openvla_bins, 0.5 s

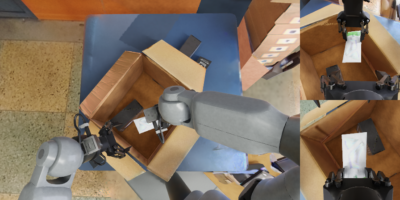R 28 83 812, -13 24 96, -34 -92 18, 50. L -89 131 730, 47 -5 88, 41 90 -17, 89. Camera 1138, 0 -18 -98

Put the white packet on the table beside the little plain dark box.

122 131 116 128 122 121 21 139 119 126 127 128 131 254
